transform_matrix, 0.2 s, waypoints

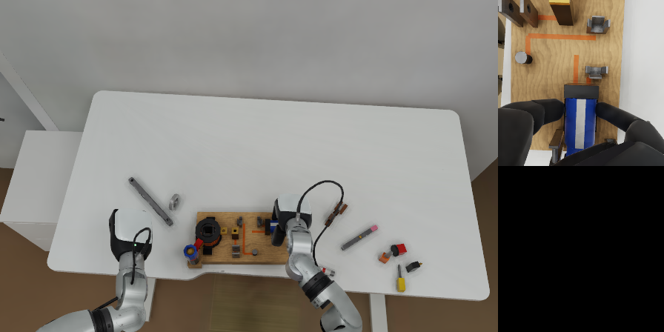R 393 -102 63, -1 26 -97, 100 2 -1, 31, tips -10 88 192, -12 136 195, -17 98 120, -37 101 116, -58 103 121. L 335 250 168, 34 36 -87, 94 -17 29, 48, tips -6 72 201, -4 135 206, 5 92 124, 26 97 121, 46 101 126. Camera -3 -30 1193, 45 0 -89, 0 -100 0
right matrix: -0.023 1.000 -0.012 0.393 0.966 0.025 0.256 -0.102 0.256 -0.006 -0.967 0.063; gripper: 0.031; thumb: -0.010 0.088 0.192; index: -0.012 0.136 0.195; middle: -0.017 0.098 0.120; ring: -0.037 0.101 0.116; little: -0.058 0.103 0.121
left matrix: 0.042 0.941 0.336 0.335 0.916 -0.171 0.363 0.250 0.399 0.292 -0.869 0.168; gripper: 0.048; thumb: -0.006 0.072 0.201; index: -0.004 0.135 0.206; middle: 0.005 0.092 0.124; ring: 0.026 0.097 0.121; little: 0.046 0.101 0.126

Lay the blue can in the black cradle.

right matrix: -0.023 1.000 -0.012 0.394 0.966 0.025 0.256 -0.101 0.256 -0.006 -0.967 0.063; gripper: 0.046; thumb: -0.010 0.085 0.193; index: -0.012 0.139 0.197
left matrix: 0.042 0.941 0.335 0.335 0.916 -0.171 0.364 0.251 0.400 0.291 -0.869 0.168; gripper: 0.053; thumb: -0.006 0.073 0.201
